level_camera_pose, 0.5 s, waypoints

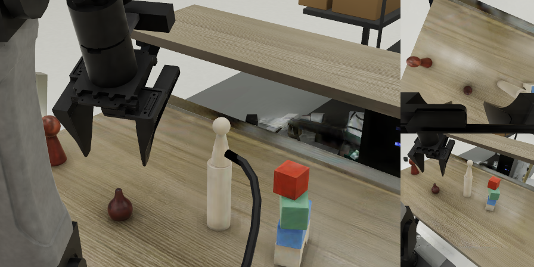R -104 376 665, 10 95 31, 95 -1 -30, 74. Camera 472, 0 47 88, 100 0 0
R474594416510595531595499470074

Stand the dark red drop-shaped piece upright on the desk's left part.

done
